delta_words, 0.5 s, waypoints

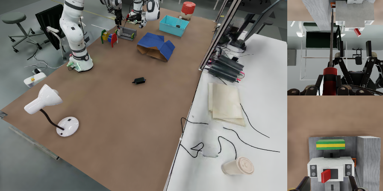R -229 738 1490, -1 100 1, 31 -1 95, 59. L -130 666 1511, -90 30 32, -33 1 -94, 22. Camera 858, 5 81 58, 100 -6 0

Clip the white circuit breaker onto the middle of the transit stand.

R left 1 down 23 away 1 tipnear 1 tipright 1 close 1 L left 6 down 11 tipleft 1 close 22
